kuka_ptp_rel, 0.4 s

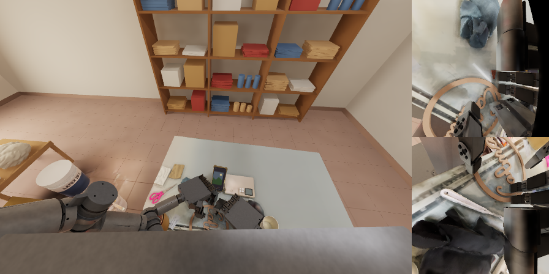R joints 105 -83 -17 28 -111 -67 -9, 185 -98 20, -9 16 -98, -99 3 10, 91, tips -105 -28 156, -156 -123 150, -136 -146 145, -51 -80 42, -34 -101 42. L joints -122 -113 48 26 73 -42 13, 264 10 37, -30 -3 -95, 92 -27 -28, 67, tips -108 46 148, -133 115 147, -111 136 146, -47 84 41, -28 104 41. Torso joints 60. Base. Camera 35 -1 840, 68 0 -74, -1 -100 -1

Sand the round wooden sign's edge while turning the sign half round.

R: GRIP(89.0)
L: PTP_REL {A1 0.15, A2 1.74, A3 -5.65, A4 0.46, A5 5.75, A6 1.41, A7 -0.15}
L: GRIP(65.3)
